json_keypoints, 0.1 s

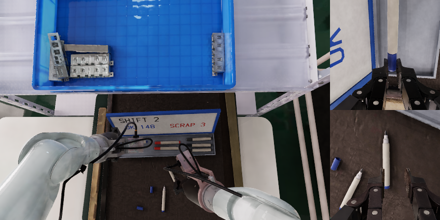R 385 2 107, 9 31 -95, 46 -85 -24, 23. L 496 221 97, 15 -4 -99, -99 -7 -15, 10. Camera 452 25 871, 22 6 -97, 5 -100 -5
{"right": {"points": [374.5, -35.5, 220.6, 375.4, 20.6, 112.4, 395.4, -16.3, 102.0]}, "left": {"points": [478.1, 226.5, 216.0, 481.6, 220.2, 95.3, 510.9, 222.3, 99.7]}}

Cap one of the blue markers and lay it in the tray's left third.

{"right": {"points": [374.3, -32.8, 207.6, 372.2, 25.6, 100.5, 392.1, -11.7, 88.8]}, "left": {"points": [474.1, 230.2, 210.5, 483.8, 224.4, 90.6, 503.5, 225.9, 93.8]}}
